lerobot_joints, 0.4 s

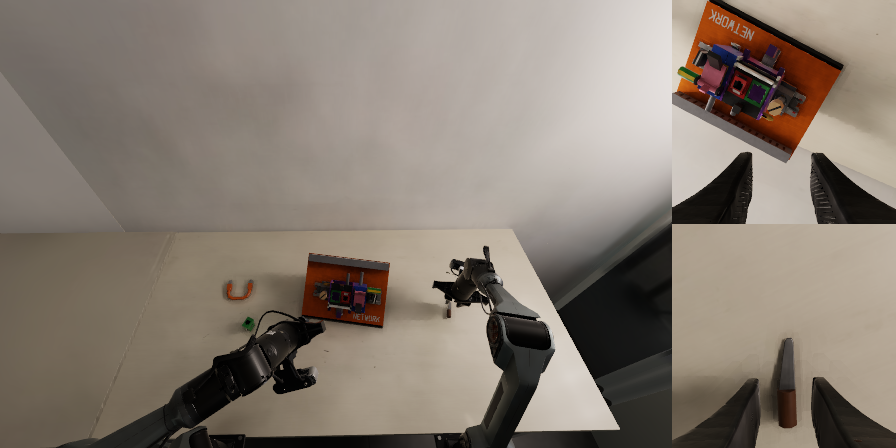R joints -8 118 -81 0 53 12, 405 -375 46, 8 -3 -100, -37 -93 0, 31. L joints -56 65 -60 23 56 104, 219 101 277, 60 -26 -75, -10 91 -39, 34. Camera -52 34 926, 67 -2 -74, -1 -100 2
{"right_j1.pos": -7.6, "right_j2.pos": 118.5, "right_j3.pos": -81.3, "right_j4.pos": -0.4, "right_j5.pos": 53.2, "right_j6.pos": 11.9, "right_grip.pos": 31, "left_j1.pos": -55.5, "left_j2.pos": 65.4, "left_j3.pos": -60.1, "left_j4.pos": 22.9, "left_j5.pos": 56.2, "left_j6.pos": 103.7, "left_grip.pos": 34}

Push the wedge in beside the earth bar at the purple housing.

{"right_j1.pos": -7.4, "right_j2.pos": 120.8, "right_j3.pos": -80.4, "right_j4.pos": -1.2, "right_j5.pos": 50.2, "right_j6.pos": 14.1, "right_grip.pos": 26, "left_j1.pos": -55.5, "left_j2.pos": 65.4, "left_j3.pos": -60.1, "left_j4.pos": 22.9, "left_j5.pos": 56.2, "left_j6.pos": 103.7, "left_grip.pos": 35}
